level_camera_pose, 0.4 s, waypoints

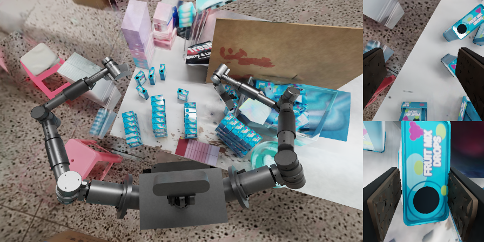R 310 1246 484, 45 87 -20, 34 -37 -86, 37. L -370 1108 621, -8 96 26, 96 1 27, 61. Camera 1340, 0 96 30, 100 0 0
R577811371545587480534463414037 L407777405492596526596501527061

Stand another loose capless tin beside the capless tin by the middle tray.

R574811370544587481535463414024 L407777405492596526596501527060
